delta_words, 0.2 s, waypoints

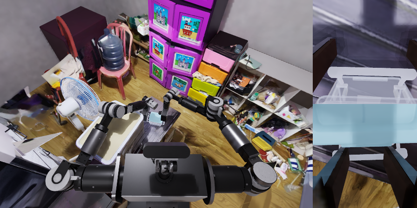R 88 1247 697, 0 100 0, 23 0 97, 29. L -73 1308 733, 0 100 0, 20 0 98, 60. Camera 1333, 1 83 56, 100 -1 0

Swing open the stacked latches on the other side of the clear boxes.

R close 29 L down 3 near 1 tipaway 0 close 8
